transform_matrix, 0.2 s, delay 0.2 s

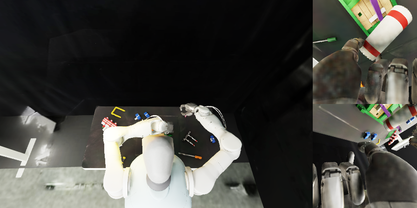R 573 -222 197, 6 53 -85, -100 -2 -8, 18, tips -35 -82 200, -31 -104 198, -18 -76 102, 2 -77 94, 20 -85 82. L 419 -83 142, 29 19 -94, 29 -95 -10, 42, tips -50 75 197, -49 128 199, -20 77 100, 0 79 94, 18 86 83. Camera -91 25 1366, 54 -2 -84, -2 -100 1
right matrix: 0.055 -0.997 0.055 0.573 -0.848 -0.018 0.529 -0.222 -0.527 -0.076 -0.847 0.197; gripper: 0.018; thumb: -0.035 -0.082 0.200; index: -0.031 -0.104 0.198; middle: -0.018 -0.076 0.102; ring: 0.002 -0.077 0.094; little: 0.020 -0.085 0.082
left matrix: 0.911 0.291 0.293 0.419 0.243 -0.951 0.189 -0.083 0.334 -0.101 -0.937 0.142; gripper: 0.042; thumb: -0.050 0.075 0.197; index: -0.049 0.128 0.199; middle: -0.020 0.077 0.100; ring: 0.000 0.079 0.094; little: 0.018 0.086 0.083

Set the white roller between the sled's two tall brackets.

right matrix: 0.055 -0.997 0.056 0.573 -0.849 -0.017 0.528 -0.222 -0.526 -0.076 -0.847 0.197; gripper: 0.020; thumb: -0.035 -0.083 0.200; ring: 0.002 -0.078 0.094
left matrix: 0.882 0.139 0.450 0.445 0.004 -0.957 0.288 -0.123 0.471 -0.253 -0.845 0.082; gripper: 0.000; index: -0.049 0.127 0.198; middle: -0.021 0.077 0.100
